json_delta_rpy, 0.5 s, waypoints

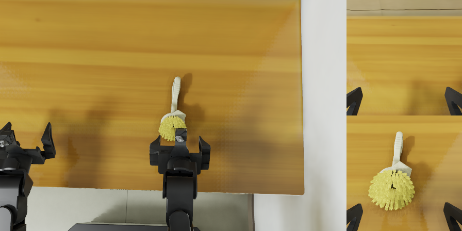R 422 -155 84, 77 1 -63, 1 -100 -1, 99. L 442 233 95, 93 2 -37, 2 -100 -1, 99. Camera 243 -145 1019, 25 1 -97, 3 -100 0

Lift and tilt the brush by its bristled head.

{"right": {"position": {"x": -3.8, "y": 18.9, "z": -3.8}, "rotation": {"roll": 0.7, "pitch": 3.2, "yaw": -0.4}}}
